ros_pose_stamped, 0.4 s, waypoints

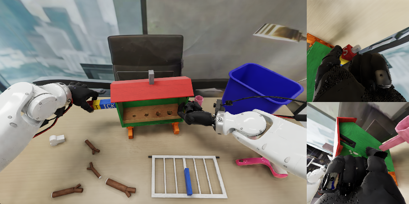R 586 -139 159, 96 11 -25, 12 -99 0, 5, tips -12 -145 197, -11 -152 190, -21 -125 110, -6 -125 109, 8 -117 98. L 582 268 153, 1 -27 -96, 99 11 -2, 43, tips -23 116 208, -10 169 202, -19 123 108, -9 124 94, 8 116 92. Camera 166 -8 612, 69 1 -72, 1 -100 0
right_pose: {position: {x: 0.5861, y: -0.1392, z: 0.1585}, orientation: {x: -0.791, y: -0.046, z: -0.609, w: 0.036}}
right_gripper: {position: 0.0051}
right_thumb: {thumb_x: -0.0117, thumb_y: -0.1449, thumb_z: 0.1974}
right_index: {index_x: -0.0109, index_y: -0.1522, index_z: 0.1904}
right_middle: {middle_x: -0.0209, middle_y: -0.1249, middle_z: 0.1105}
right_ring: {ring_x: -0.0058, ring_y: -0.1251, ring_z: 0.1094}
right_little: {little_x: 0.0080, little_y: -0.1174, little_z: 0.0982}
left_pose: {position: {x: 0.5821, y: 0.2683, z: 0.1527}, orientation: {x: 0.661, y: 0.738, z: -0.098, w: 0.095}}
left_gripper: {position: 0.0427}
left_thumb: {thumb_x: -0.0233, thumb_y: 0.1162, thumb_z: 0.2080}
left_index: {index_x: -0.0098, index_y: 0.1695, index_z: 0.2024}
left_middle: {middle_x: -0.0193, middle_y: 0.1230, middle_z: 0.1080}
left_ring: {ring_x: -0.0090, ring_y: 0.1241, ring_z: 0.0936}
left_little: {little_x: 0.0076, little_y: 0.1156, little_z: 0.0924}

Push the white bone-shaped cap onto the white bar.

right_pose: {position: {x: 0.5865, y: -0.1397, z: 0.1592}, orientation: {x: -0.793, y: -0.046, z: -0.607, w: 0.033}}
right_gripper: {position: 0.0000}
right_thumb: {thumb_x: -0.0123, thumb_y: -0.1454, thumb_z: 0.1973}
right_index: {index_x: -0.0111, index_y: -0.1526, index_z: 0.1907}
left_pose: {position: {x: 0.5828, y: 0.2725, z: 0.1746}, orientation: {x: 0.658, y: 0.741, z: -0.096, w: 0.096}}
left_gripper: {position: 0.0458}
left_thumb: {thumb_x: -0.0230, thumb_y: 0.1165, thumb_z: 0.2080}
left_index: {index_x: -0.0096, index_y: 0.1692, index_z: 0.2023}
left_ring: {ring_x: -0.0091, ring_y: 0.1242, ring_z: 0.0936}
